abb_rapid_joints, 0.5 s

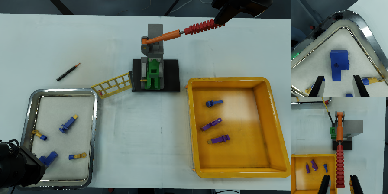R joints -114 -73 81 -95 65 -72 47, 402 -136 356, -1 30 -95, 100 1 0, 31. L joints 27 62 -6 -131 37 61 -88, 80 355 62, 1 0 -100, 58 81 0, 47. Camera 139 14 612, 29 0 -96, 1 -100 1
T_ROB_R: MoveAbsJ [-113.5,-73.0,81.3,-94.7,65.1,-72.0,47.1], vmax, fine, tool0;
T_ROB_R: g_MoveTo 31.0;
T_ROB_L: MoveAbsJ [27.4,62.3,-5.8,-130.6,36.7,61.4,-88.0], vmax, fine, tool0;
T_ROB_L: g_MoveTo 46.8;

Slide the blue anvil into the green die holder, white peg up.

T_ROB_R: g_MoveTo 32.4;
T_ROB_L: MoveAbsJ [26.5,61.8,-6.4,-129.2,36.7,61.6,-88.1], vmax, fine, tool0;
T_ROB_L: g_MoveTo 48.0;
